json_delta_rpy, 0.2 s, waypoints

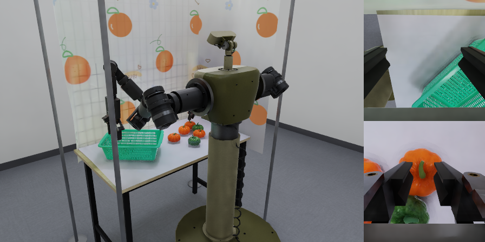R 576 -288 90, 33 10 -94, 30 -95 0, 26. L 337 430 211, 0 3 -100, 100 -1 0, 78. Camera -824 960 746, 72 -60 -34, -64 -77 0

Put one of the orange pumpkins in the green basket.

{"right": {"position": {"x": 8.7, "y": 0.2, "z": -8.0}, "rotation": {"roll": 0.2, "pitch": 0.0, "yaw": 0.1}, "grip": 0.36}, "left": {"position": {"x": 0.2, "y": 0.3, "z": 0.0}, "rotation": {"roll": 0.1, "pitch": 0.0, "yaw": 0.0}}}
